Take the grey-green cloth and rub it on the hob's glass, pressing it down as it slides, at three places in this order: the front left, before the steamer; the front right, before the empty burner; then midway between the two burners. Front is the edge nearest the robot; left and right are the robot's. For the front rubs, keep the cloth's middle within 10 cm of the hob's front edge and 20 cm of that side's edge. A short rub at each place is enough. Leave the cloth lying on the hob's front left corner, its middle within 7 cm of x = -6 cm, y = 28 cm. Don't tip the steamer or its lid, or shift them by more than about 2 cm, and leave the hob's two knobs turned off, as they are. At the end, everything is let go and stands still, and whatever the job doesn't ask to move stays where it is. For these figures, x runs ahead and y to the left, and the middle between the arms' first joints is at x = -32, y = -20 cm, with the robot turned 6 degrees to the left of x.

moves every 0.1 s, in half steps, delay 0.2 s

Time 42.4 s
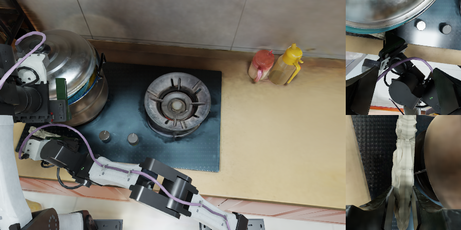C564 R400709330427540556534450580025 L426648325500588548600500500087

R441554510513482483490
R450558506511484483490
R464564501507486483490
R472566498505488486490
R476564496505488488490
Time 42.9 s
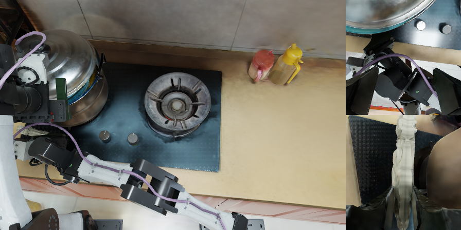C564 R391710334426539555527442577025 L426648325500588548600500500087

R478562496503490488490
R478560496503490490490
R481556493501490490490
R484556495501492490490
R482558495501492490490
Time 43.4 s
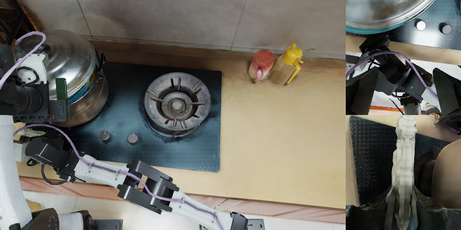C564 R388713335426539555524439576025 L426648325500588548600500500087

R484558495501492492490
R489558491499492492490
R493556490499492490490
R493552490499492492490
R493552490499492492490
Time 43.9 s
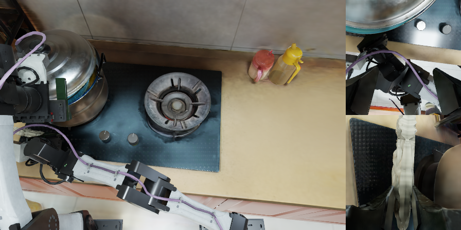C564 R386714335426539555523438575025 L426648325500588548600500500087

R493552490497494492490
R493546492498494494490
R496528494
R496506496
R496494500
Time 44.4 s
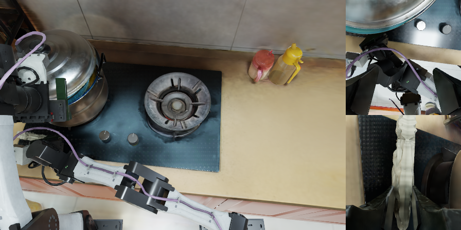C564 R386721334426542552518438576025 L426648325500588548600500500087

R498494500
R500496500
hold
hold
hold
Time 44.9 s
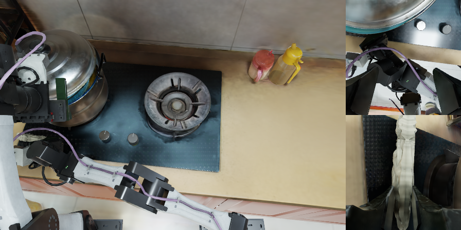C564 R385721334425542551518438576025 L426648325500588548600500500087

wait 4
R500498498500500500514
R499500492500500500513
R494500478500500500516
R493502460500500500505
R494502444500500498508
R495500432498498498505
R507476427496498496506
